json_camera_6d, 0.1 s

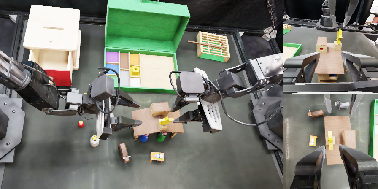R 85 52 607, -65 43 63, -13 -88 46, 24. L -12 50 634, 93 13 35, 9 82 -56, 45. Camera 700, 19 -47 -86
{"right": {"position": [0.085, 0.052, 0.607], "rotation": [-0.746, -0.215, -0.630, -0.134, -0.878, 0.459], "gripper": 0.024}, "left": {"position": [-0.012, 0.050, 0.634], "rotation": [0.360, -0.550, -0.754, 0.091, 0.825, -0.558], "gripper": 0.045}}

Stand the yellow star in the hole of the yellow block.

{"right": {"position": [0.085, 0.052, 0.607], "rotation": [-0.746, -0.215, -0.630, -0.134, -0.878, 0.459], "gripper": 0.024}, "left": {"position": [-0.007, 0.040, 0.639], "rotation": [0.320, -0.524, -0.790, 0.113, 0.849, -0.517], "gripper": 0.045}}
